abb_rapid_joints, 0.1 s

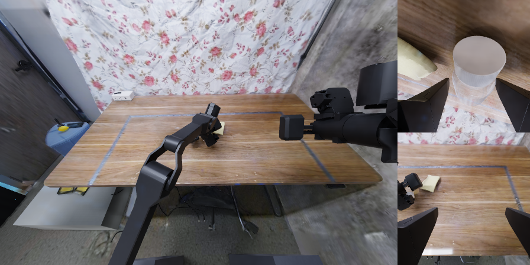R joints -1 69 73 -44 1 -1, 351 -261 279, 76 -3 -65, -2 -100 2, 86. L joints -28 148 128 -37 -21 131, 577 19 29, 61 8 -79, -39 90 -21, 59. Camera 83 40 541, 69 0 -72, -2 -100 -1
T_ROB_R: MoveAbsJ [-1.3,69.2,72.9,-43.7,0.8,-0.8], vmax, fine, tool0;
T_ROB_R: g_MoveTo 86.0;
T_ROB_L: MoveAbsJ [-27.8,148.4,127.6,-36.8,-20.5,131.2], vmax, fine, tool0;
T_ROB_L: g_MoveTo 58.9;

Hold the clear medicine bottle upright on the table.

T_ROB_L: MoveAbsJ [-27.7,149.2,128.6,-37.0,-20.5,131.5], vmax, fine, tool0;
T_ROB_L: g_MoveTo 60.3;
